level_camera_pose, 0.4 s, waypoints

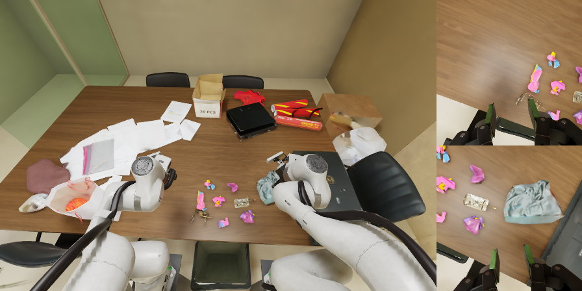R 285 833 442, -7 95 29, 83 -11 55, 39. L -265 823 438, -6 95 31, 89 -9 44, 50. Camera 1187, -1 77 64, 100 1 0
R571708360493595529583489555039 L434706360494595531589491544050

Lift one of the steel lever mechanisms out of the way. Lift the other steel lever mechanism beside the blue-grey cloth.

R555734367492598516548490587040 L450732357493598517566491575050
